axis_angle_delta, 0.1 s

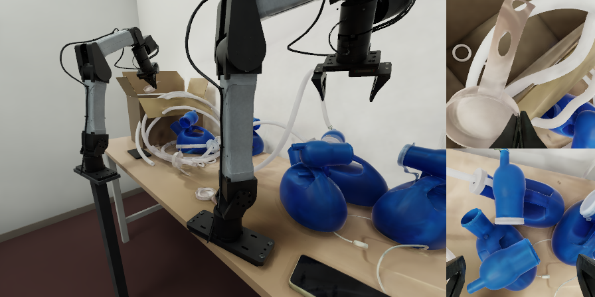R 270 -475 308, 46 0 -89, 1 -100 1, 98. L 381 394 327, 48 14 -87, 55 -82 17, 3. Camera -312 -514 333, 78 54 -30, 57 -82 0

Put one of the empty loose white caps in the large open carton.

right position: 0.0 0.0 0.0
left position: 2.5 6.1 -1.6; rotation: -0.21 -0.16 0.97 18.2; gripper: 0.0
